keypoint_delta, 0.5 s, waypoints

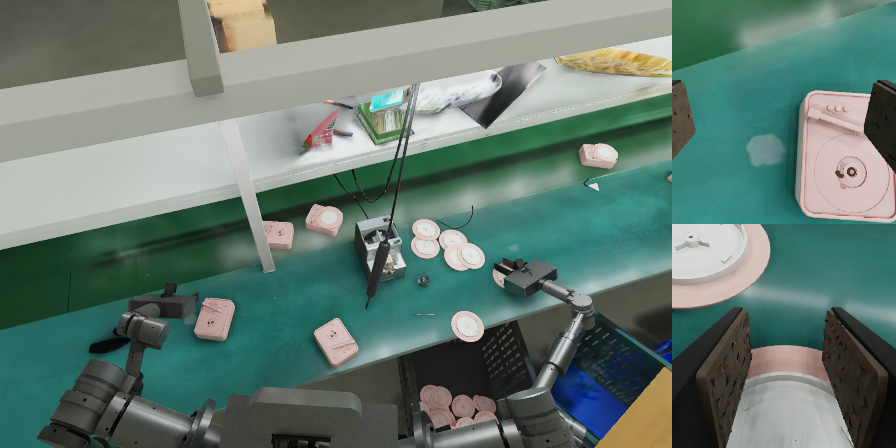R 591 1243 687, -42 55 72, 86 1 50, 31. L -461 1108 504, 4 80 59, 100 -1 -5, 78. Camera 1263, 0 82 57, 100 0 0

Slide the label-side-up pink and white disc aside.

R518501475504503500496502496 L500500500500500500500500500
